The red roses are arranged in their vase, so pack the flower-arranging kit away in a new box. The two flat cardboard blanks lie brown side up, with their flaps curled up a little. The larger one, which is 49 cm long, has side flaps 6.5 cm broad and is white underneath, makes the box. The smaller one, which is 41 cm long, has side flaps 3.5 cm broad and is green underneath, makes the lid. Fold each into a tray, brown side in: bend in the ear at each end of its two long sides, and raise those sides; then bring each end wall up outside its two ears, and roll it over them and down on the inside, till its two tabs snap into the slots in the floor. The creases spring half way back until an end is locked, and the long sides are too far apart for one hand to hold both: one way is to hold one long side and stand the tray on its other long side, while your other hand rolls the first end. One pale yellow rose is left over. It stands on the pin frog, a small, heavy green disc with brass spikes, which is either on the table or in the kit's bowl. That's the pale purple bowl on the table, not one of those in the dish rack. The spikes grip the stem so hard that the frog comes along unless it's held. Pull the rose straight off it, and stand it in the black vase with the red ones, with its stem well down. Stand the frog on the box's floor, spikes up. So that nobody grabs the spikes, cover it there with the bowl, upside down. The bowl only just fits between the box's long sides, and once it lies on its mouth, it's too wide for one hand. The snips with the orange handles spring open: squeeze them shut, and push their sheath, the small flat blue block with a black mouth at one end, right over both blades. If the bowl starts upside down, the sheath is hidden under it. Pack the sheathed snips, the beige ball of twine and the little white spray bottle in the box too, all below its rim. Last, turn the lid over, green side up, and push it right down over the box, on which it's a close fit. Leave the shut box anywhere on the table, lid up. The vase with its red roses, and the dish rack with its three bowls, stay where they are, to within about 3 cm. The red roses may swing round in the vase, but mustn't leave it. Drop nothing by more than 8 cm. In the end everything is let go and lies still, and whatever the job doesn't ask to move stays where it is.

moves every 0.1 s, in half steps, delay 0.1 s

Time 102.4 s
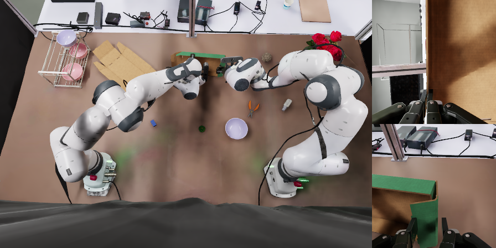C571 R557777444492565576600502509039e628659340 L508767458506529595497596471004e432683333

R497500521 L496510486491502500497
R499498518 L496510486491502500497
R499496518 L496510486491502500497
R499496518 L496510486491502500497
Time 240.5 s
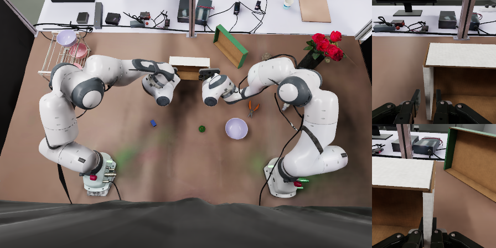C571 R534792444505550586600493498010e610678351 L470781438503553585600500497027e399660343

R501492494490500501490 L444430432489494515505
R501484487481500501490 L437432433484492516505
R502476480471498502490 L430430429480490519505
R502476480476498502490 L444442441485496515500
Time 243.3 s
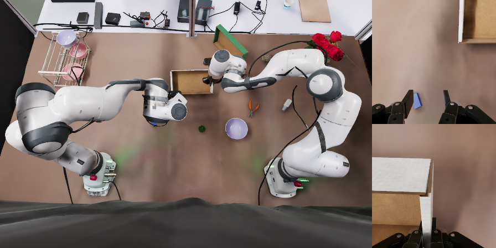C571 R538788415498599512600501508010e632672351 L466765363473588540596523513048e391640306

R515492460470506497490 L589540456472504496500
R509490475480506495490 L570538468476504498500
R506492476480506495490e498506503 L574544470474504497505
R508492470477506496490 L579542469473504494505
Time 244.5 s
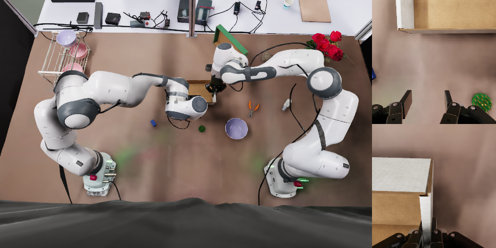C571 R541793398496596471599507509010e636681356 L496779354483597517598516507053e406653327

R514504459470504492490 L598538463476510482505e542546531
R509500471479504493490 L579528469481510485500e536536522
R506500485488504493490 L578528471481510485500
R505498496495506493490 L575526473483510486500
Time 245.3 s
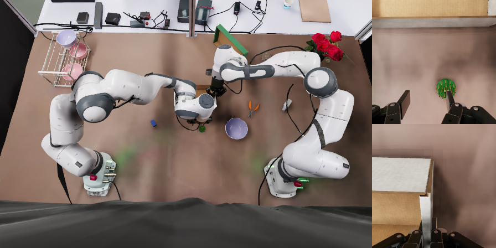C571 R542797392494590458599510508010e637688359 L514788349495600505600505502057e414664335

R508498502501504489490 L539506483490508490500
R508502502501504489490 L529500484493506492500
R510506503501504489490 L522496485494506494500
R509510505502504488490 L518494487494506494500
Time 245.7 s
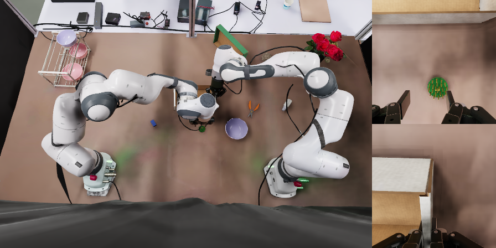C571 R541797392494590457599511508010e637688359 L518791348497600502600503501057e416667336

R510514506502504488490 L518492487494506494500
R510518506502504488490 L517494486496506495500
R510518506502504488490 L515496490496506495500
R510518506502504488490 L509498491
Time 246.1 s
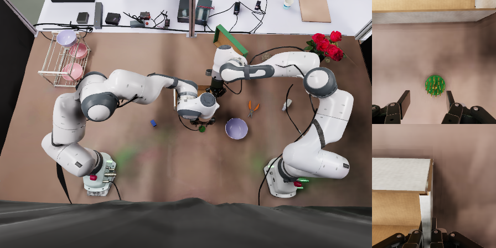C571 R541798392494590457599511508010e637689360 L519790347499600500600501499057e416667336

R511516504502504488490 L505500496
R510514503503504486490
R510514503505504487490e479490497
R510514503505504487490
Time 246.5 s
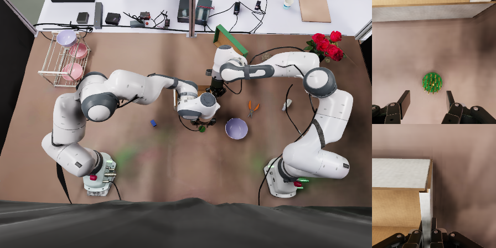C571 R541798392493590456599511508010e638689360 L520790347500600499600500498057e416667336

R511514501505504487490
R510514503505504487490
R510514503505504487490
R510514503505504487490
R511514501505504487490
R510514503505504487490
R510514503505504487490
R506506501501502494514 L500526500
R500500500500500500500 L502554501
R500500500500500500517 L502578501
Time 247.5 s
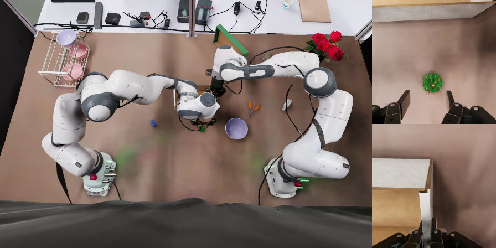C571 R541798392493590456599512508014e638689360 L520791347500600499600500498057e417667336

R502498501502504497507 L504592500
R508470514501506494500 L505572503
R511440525502506492500 L509546508
R516414537500506491500 L509522512507500499500
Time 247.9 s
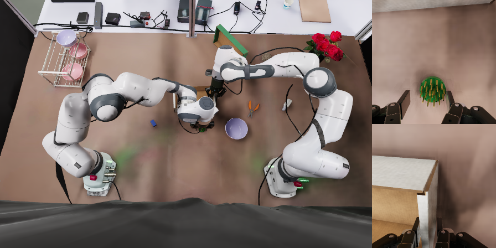C571 R540798392490589455598516509026e638690360 L520803345499600496600501498057e420672338

R520420530502506488500 L509506517509500500500
R540418518496506482500 L507498516510500499500
R557416504489506478500 L504498514509498500500
R571410496484506475500 L502500513509498500500
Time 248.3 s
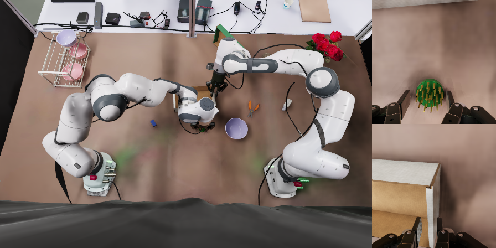C571 R541788396488587453598517507026e639688359 L521805345500600496600500497057e421674339

R580416483478512474500 L502500513509498500460
R585424467474516472500 L502500513509498500460
R577442461477518471500e509450475 L501500510507498499460
R563460446479522472500e516448472 L502470505504500500460
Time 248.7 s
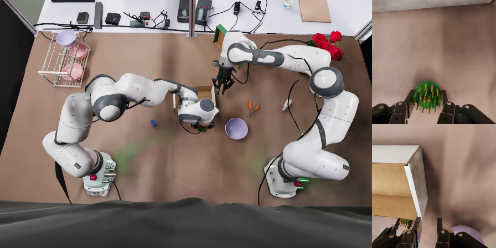C571 R550778394490581442599514502026e642686358 L521805346500600498600500498042e421674339

R550474432482528471500 L500440504502500501460
R546484418483528470500 L498414503502500501460
R547492405484532471505 L489392508
R541500402486536472505 L478378511
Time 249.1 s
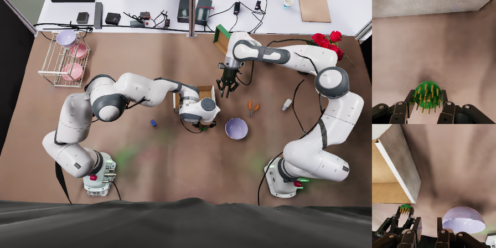C571 R554775386486572432599510490026e647684356 L523800347501600500600499498042e421673338

R537502401490536474505 L471380511
R536504399490538476500 L458402529495502504490
R537506397492538477500 L448428549494502503490
R537508401494538478500e540414428 L443450557493504505490
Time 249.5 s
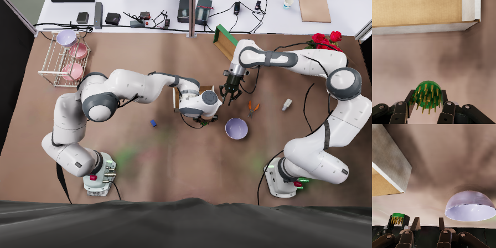C571 R556775375475566429596508474031e656680352 L523786352501600503600499499042e416667337

R539512402494538478500e536412424 L439472564491504504490
R540516403495538481500 L439484564491504504490
R541518406496538479500 L442488562492504502490e468482507
R538516427497528477500 L444490563492504502490e471484507
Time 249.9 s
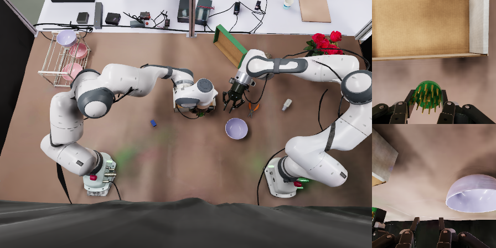C571 R556775363461561431590509457031e665674345 L517783365501600503600499500042e412665339

R537516450498518476500 L447490566494504503490
R530514471499510474500 L453486568495504502490
R521512482500506475500 L455484571494502499490
R519510486500504475500 L457486572494502499490
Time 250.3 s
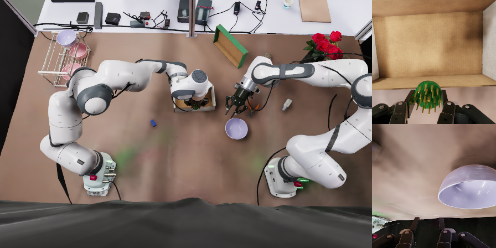C571 R558775358455560433586509450031e670671340 L510784377499600503600501499042e409665342

R519510486500504475500 L460488567491504500490
R520510488501504478500 L471490543491504500490
R519510495504502481500 L477492533491504500490
R514508503505500487500 L482496524491504500490
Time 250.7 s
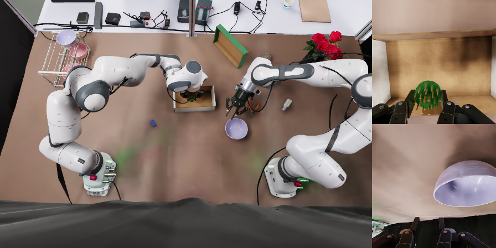C571 R559776355458561433586503448031e668669339 L505783389499600504600501500042e406666344

R511504509505500491500 L486496522489504499490
R507502508 L487498520489504499490
R503502506 L488498516489502499490
L489498512488502500490
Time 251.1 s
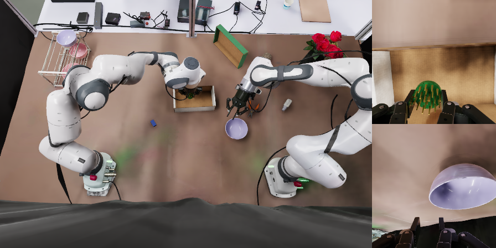C571 R561777355461565435586499449031e665665337 L503784394500600504600500499042e405666345

L491496509488504500490
L492496507488504500490
L492494507489504499490
R496500500 L491494504489504499490
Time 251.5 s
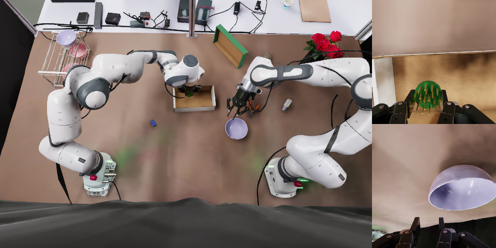C571 R561777356462566435586499448031e665665337 L501784398499600504600501500042e405667347

R496500500 L493494501489504499490
R494498499 L494494494489502499490
R494498499 L496494491489502499490
R494498499 L498494487491504500490
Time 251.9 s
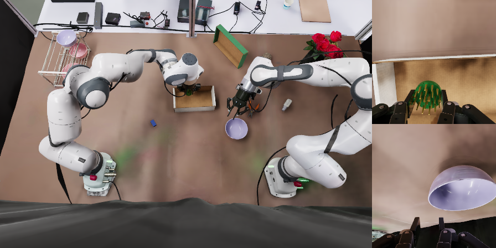C571 R562777356462565435586499448031e665665337 L501784399499600504600501500042e405668347

R495498502 L498494487491504500490
L498494487491504500490
L499494490491502500490
L498494495494502499490
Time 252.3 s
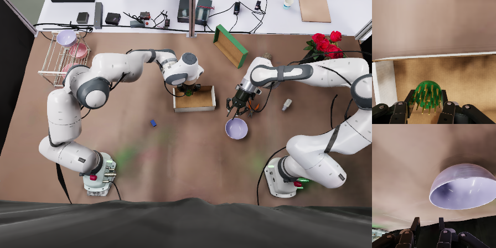C571 R561777355460564434585499448031e666666338 L501784398499600502600501499042e404668347

R503500504 L499496497
R503500504
R503500504
R503500502
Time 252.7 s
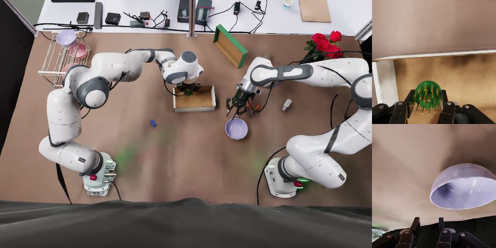C571 R560777355460564434585500448031e666666338 L500783398500600500600500498042e404668347

hold
hold
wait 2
L491528491500492500490
L487552482500486500490
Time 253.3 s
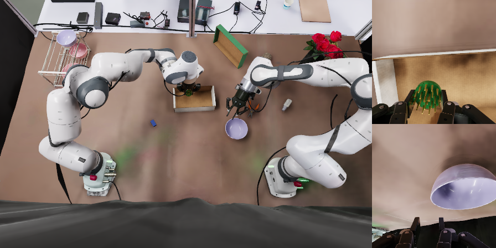C571 R560777356460564434585500448031e666666338 L500783398500600499600500498042e404668348

L487576482502486501490
L492590489503488499490
L497590498505492498490
L501584507507494499490
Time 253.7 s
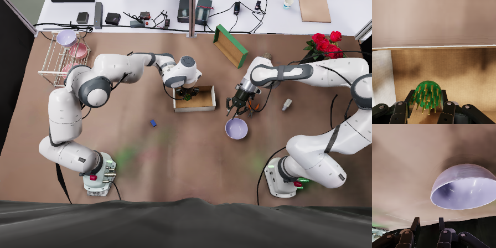C571 R560777356460564434585500448031e666666338 L498793394499600496600501503042e405670349

L503562511510496499490
L507540513512498500490
L507524516513498501490
L506516517513498501490
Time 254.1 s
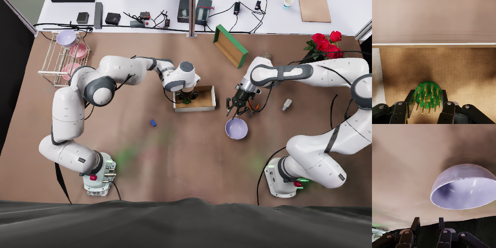C571 R560777356460564434585500448031e666666338 L498802393500600494600500504042e406675352

R498520492 L508510518513498501514
R491538483 L508508518513498501514
R488550477 L505478519512498500514
R478554474 L505448519512498500509
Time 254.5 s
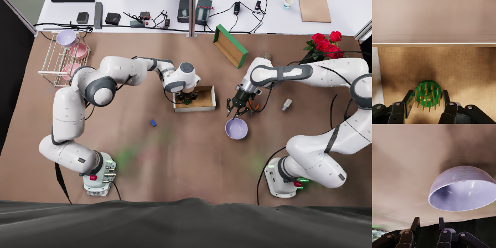C571 R561779355461564434586499449031e666667339 L498803393500600495600500504052e406675352

R473552474 L505420516511500501500
R474540481 L498420512510500503500
R477532485 L485410506509494505500
R481528489 L478404502507490504500
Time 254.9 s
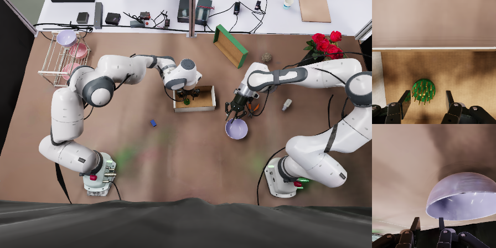C571 R560785352462564434586498449031e664669341 L500795395501600497600499504056e406672350

R483528490 L474398497505486503500
R484524491 L472422496505488503500
R482526488 L455432491504474505500
R480530487 L443440484504460505500
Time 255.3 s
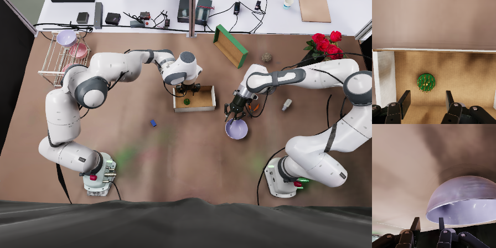C571 R559787351462564434586499449031e664670343 L500782396501600498600499508056e403666346

R481536485 L430450481504448505507
R479540484 L422454479504442505507
R480532487 L419462480504440505509
R482522488 L418468482505440503500
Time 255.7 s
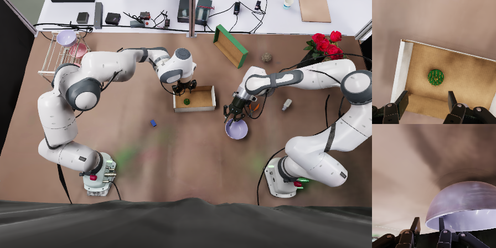C571 R559791350462564434586498449031e663672344 L494776394501600497595500531063e399660342

R484514491501502503468 L422474484507440504505
R487510495501502503468 L423476487508440502500
R489510496502502501471 L424478487508440502505
R489508496502502501486e495502504 L425476490509440500500
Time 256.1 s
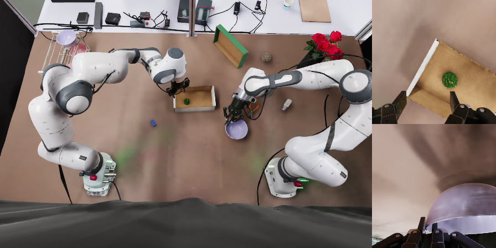C571 R558792349462564433586499449010e663673345 L485773391500600495583503556068e395653336

R489508496502502501493 L424476492511440501505
R489508496502502501493 L424474492511438501500
R490508497502502501493 L424474492511438501505
R493506496 L424472492509438500500
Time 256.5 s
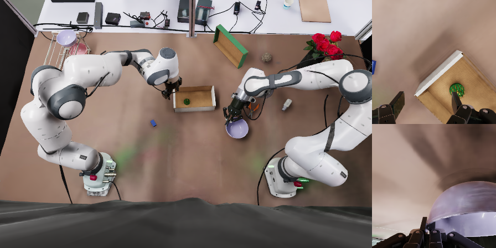C571 R557792349461564434586499449007e663673345 L476771389500600495563504577073e391648330

R495506497 L424472492509438500505
R495506497 L424472492511438501500
R495506497 L429474492511442501505
R495506497 L437476494511448501500
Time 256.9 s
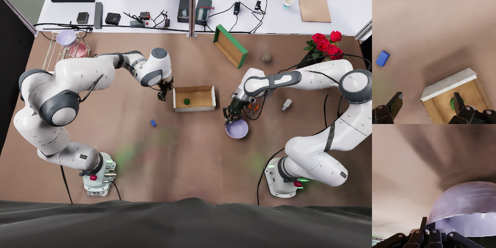C571 R557792349461564434586499449007e662673345 L468769388499600495539505592078e388644323

R495506497 L445478496510456499500
R495506497 L457482499510468499500
R495506497 L462484502510472499500
R495506497 L465484501510474499500
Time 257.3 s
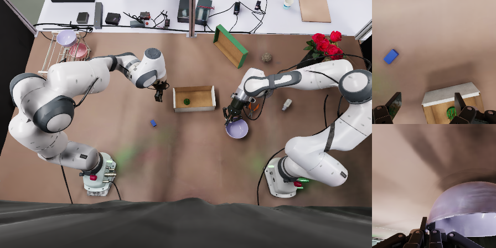C571 R557792349461564434586499449007e662673345 L462767386499600496521504598080e387642318

R495506497 L467484502510474499500
R495506497 L467484502510474499500
R495506497 L467482502509474500500
R495506497 L467482502509476500500
